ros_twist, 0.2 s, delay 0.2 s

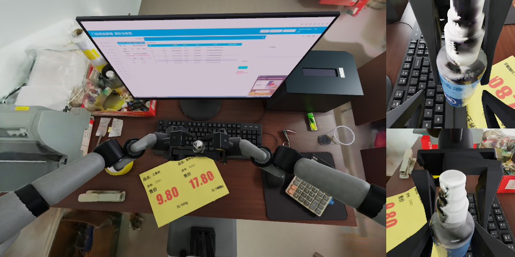R 356 49 147, 1 95 -31, 100 -1 0, 38. L 363 71 124, 0 -87 -49, -100 1 -2, 63. Camera 280 48 650, 27 4 -96, 4 -100 -3

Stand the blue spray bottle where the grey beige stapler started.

right_twist: {linear: {x: 0.000, y: 0.000, z: 0.000}, angular: {x: 0.00, y: 0.00, z: 0.00}}
right_gripper: {position: 0.000}
left_twist: {linear: {x: 0.001, y: -0.022, z: -0.013}, angular: {x: -0.03, y: 0.01, z: -0.01}}
left_gripper: {position: 0.057}
